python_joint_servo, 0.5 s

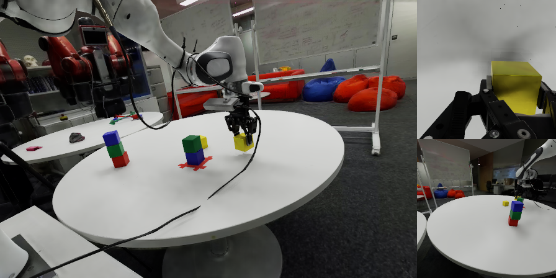R joints -6 44 -18 -91 18 134 -13, 654 -257 56, 3 0 -100, 32 95 1, 50. Camera 40 -568 319, 76 57 -32, 54 -82 -17
arm.servo_j([-0.104, 0.762, -0.322, -1.590, 0.316, 2.336, -0.228])
arm.gripper.move(0.050)

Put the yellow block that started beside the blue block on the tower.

arm.servo_j([0.060, 0.307, -0.308, -2.007, 0.119, 2.302, -0.369])
arm.gripper.move(0.010)
